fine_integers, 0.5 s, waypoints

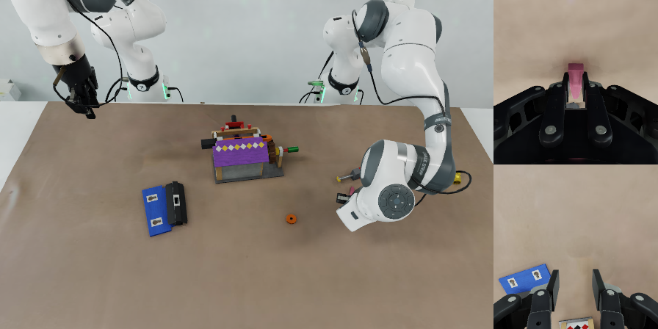R 442 -413 253, 0 -1 -100, -100 2 0, 39. L 584 324 19, -50 11 -86, -20 -98 -1, 19. Camera 1073 -34 853, -60 3 -80, 2 100 3
44239,-41332,25292,21918,-22433,32,3860,58351,32374,1855,-29549,2993,8083,1857

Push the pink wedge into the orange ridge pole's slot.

44209,-41268,25358,21940,-22447,4,3800,58211,32479,4116,-29558,2983,8066,0
